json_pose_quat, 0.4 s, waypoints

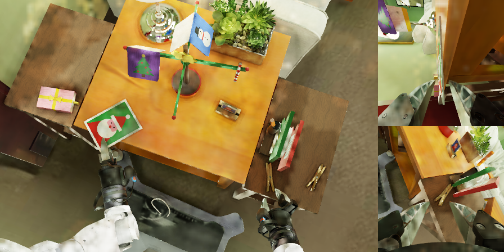R 382 -278 44, 64 30 -71, 76 -35 54, 55. L 334 293 1, 79 59 -12, -10 -7 -99, 31. Camera 224 -60 1336, 20 9 -98, 39 -92 0
{"right": {"position": [0.382, -0.278, 0.044], "rotation": [0.083, 0.732, 0.564, 0.373], "gripper": 0.055}, "left": {"position": [0.334, 0.293, 0.001], "rotation": [0.592, -0.670, 0.334, -0.298], "gripper": 0.031}}

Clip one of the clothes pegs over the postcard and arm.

{"right": {"position": [0.383, -0.279, 0.044], "rotation": [-0.050, 0.882, 0.275, 0.380], "gripper": 0.054}, "left": {"position": [0.339, 0.293, 0.007], "rotation": [0.609, -0.683, 0.298, -0.273], "gripper": 0.032}}
